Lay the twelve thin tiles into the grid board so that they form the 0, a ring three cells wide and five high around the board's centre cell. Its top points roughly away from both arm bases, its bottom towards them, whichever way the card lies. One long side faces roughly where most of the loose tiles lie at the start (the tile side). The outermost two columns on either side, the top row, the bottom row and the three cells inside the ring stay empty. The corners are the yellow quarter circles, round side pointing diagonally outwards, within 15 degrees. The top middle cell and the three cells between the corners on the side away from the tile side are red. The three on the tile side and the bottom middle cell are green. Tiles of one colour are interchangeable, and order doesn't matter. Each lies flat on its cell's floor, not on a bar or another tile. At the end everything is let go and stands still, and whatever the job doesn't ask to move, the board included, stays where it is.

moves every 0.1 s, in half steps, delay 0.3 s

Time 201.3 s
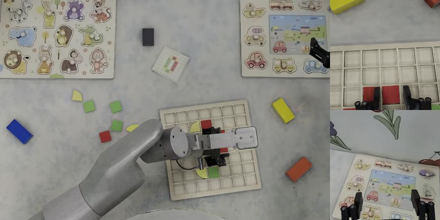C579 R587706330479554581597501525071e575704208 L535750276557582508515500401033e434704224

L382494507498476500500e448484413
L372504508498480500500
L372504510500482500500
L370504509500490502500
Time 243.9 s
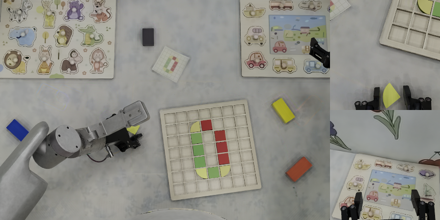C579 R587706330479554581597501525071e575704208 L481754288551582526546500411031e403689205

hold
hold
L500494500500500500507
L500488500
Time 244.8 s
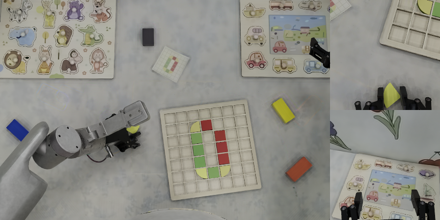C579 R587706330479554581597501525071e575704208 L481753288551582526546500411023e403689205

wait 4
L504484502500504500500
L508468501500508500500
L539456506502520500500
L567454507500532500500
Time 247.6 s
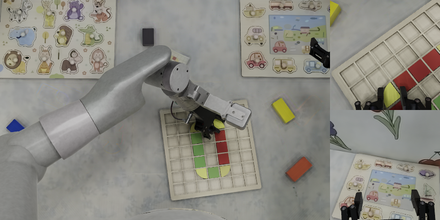C579 R587706330479554581597501525071e575704208 L533752290551582474456500410023e434687263

L500500500500500500510
L500500500500500500506
hold
hold
hold
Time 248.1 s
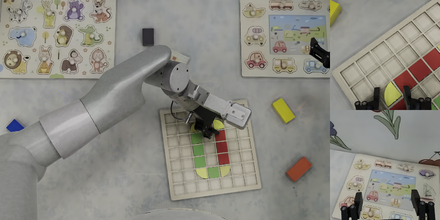C579 R587706330479554581597501525071e575704208 L533752290551582475456500410034e433686263

L496484500
L492470499500500498500
L462458500500502496500
L436456499497500494500e428472500
L407462500497498494538e406464490
L391470500500500496538
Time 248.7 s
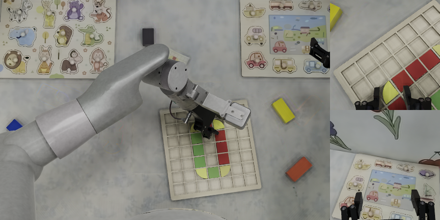C579 R587706330479554581597501525071e575704208 L530746289552581474455500411034e428684263

L401474499498500496526
L419478497497500494508
L441484497
L453490497e459464495
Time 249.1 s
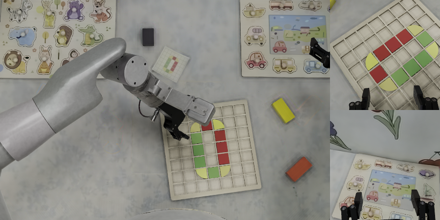C579 R587706330479554581597501525071e575704208 L511739289556578472456500410070e413679260

L473492497e472466505
L480496502
L494498501
hold
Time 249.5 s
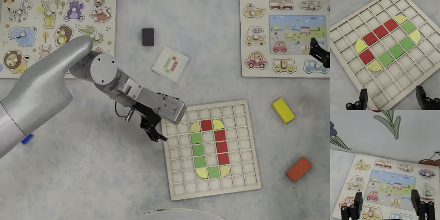C579 R587706330479554581597501525071e575704208 L501737288557577472456500410070e404674257

hold
hold
L516504498500504500500
L532510498500506500500
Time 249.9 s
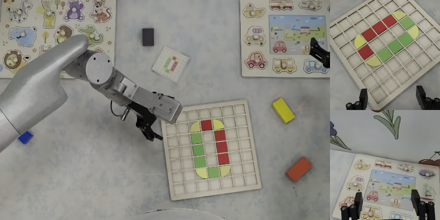C579 R587706330479554581597501525071e575704208 L501736289557577472456500410070e404673258

L562518499502512502460
L581524501502518504460e575504558
L602524499503522506460e600500567
L607528506505522508469
L597528501505520506480
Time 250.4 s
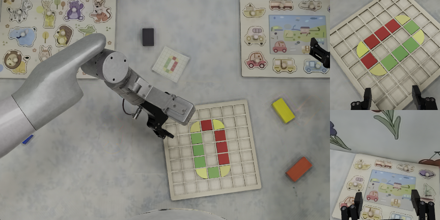C579 R587706330479554581597501525071e575704208 L512740288554578468449500414040e414675264

L580528499504518504492
L550530500502512504500
L530530499502510504500e548486519
L512526501e526482515
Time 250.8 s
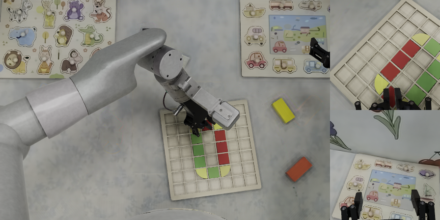C579 R587706330479554581597501525071e575704208 L531746289546581463437500422006e432675273

L504516504
L500506502
hold
hold
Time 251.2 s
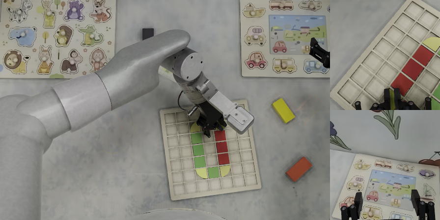C579 R587706330479554581597501525071e575704208 L534751289543582462434500425006e440674276

hold
L502502500
L500504498
L500506498
L500508498
L500508500e503488508
L500506500e501484510
L496504504
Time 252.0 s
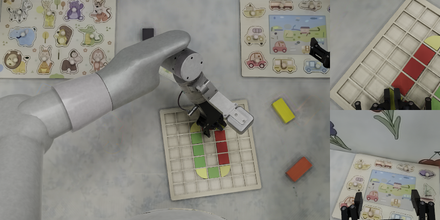C579 R587706330479554581597501525071e575704208 L534752289543582462434500425006e441673276

hold
hold
L500500500
L498500500
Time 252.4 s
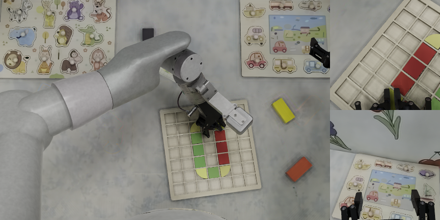C579 R587706330479554581597501525071e575704208 L534753289543582462434500425006e441672277

Le499486508
Le499484510
L494502503
L498498498
L498494498
L483488512498500500527
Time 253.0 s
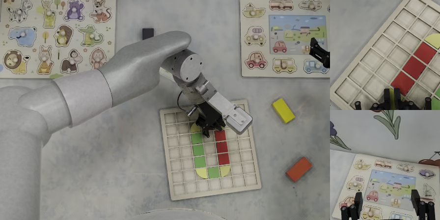C579 R587706330479554581597501525071e575704208 L534753289543582463434500425006e441670278

L470482523498500500527
L478488521500498500518
L493494509
hold
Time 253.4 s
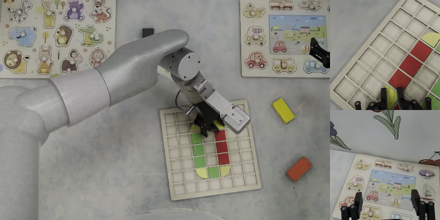C579 R587706330479554581597501525071e575704208 L531751290542582461433499426030e440670278

hold
hold
hold
hold
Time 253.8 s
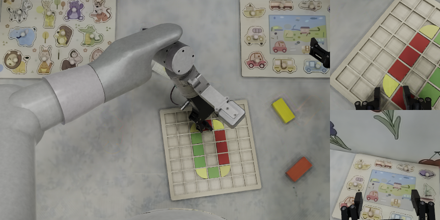C579 R587706330479554581597501525071e575704208 L530750291542582462434500425032e438669279

hold
hold
hold
L492484501
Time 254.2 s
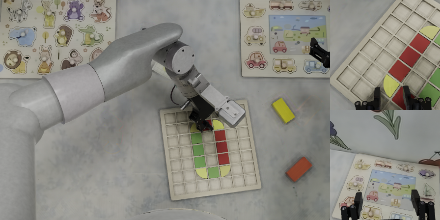C579 R587706330479554581597501525071e575704208 L530750291543582462434500425032e438668279

L486466502500500498500
L449458508497500494500
L419458513495500492500
L405466519493498495539
L415468516495498494539
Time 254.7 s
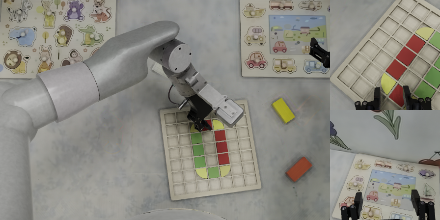C579 R587706330479554581597501525071e575704208 L528746291544581461433500425032e434667279

L433476512498498496527e449468494
L451482508498500498508e466466498
L468490506
L480494502
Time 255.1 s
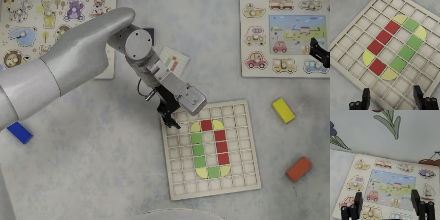C579 R587706330479554581597501525071e575704208 L510738294548577458434500425070e420662276

L490496499
L496500500
hold
Le500492504
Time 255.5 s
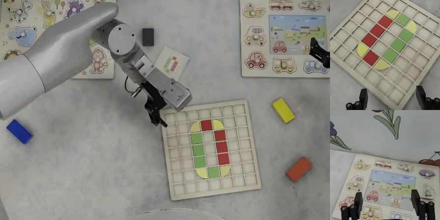C579 R587706330479554581597501525071e575704208 L505736295548577458434500425070e416659276

Le500492504
hold
hold
hold
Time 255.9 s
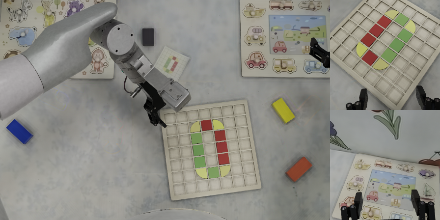C579 R587706330479554581597501525071e575704208 L505736295548577458434500425070e416658276

hold
hold
hold
hold
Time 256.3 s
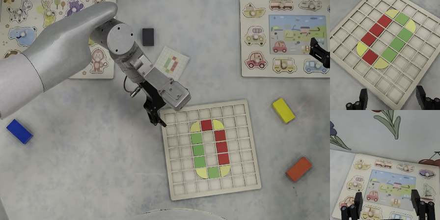C579 R587706330479554581597501525071e575704208 L505736295548577458434500425070e416658276

hold
hold
hold
hold
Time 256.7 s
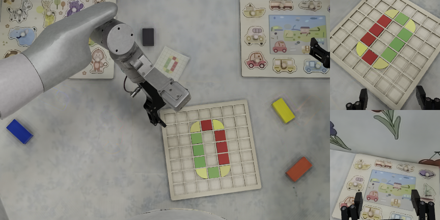C579 R587706330479554581597501525071e575704208 L505737295548577458434500425070e416658276

hold
hold
hold
hold
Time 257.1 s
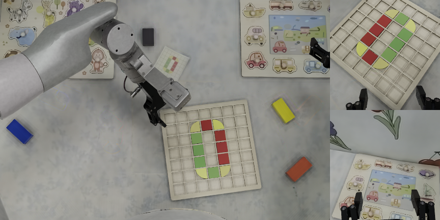C579 R587706330479554581597501525071e575704208 L505736295548577458434500425070e416658276

done
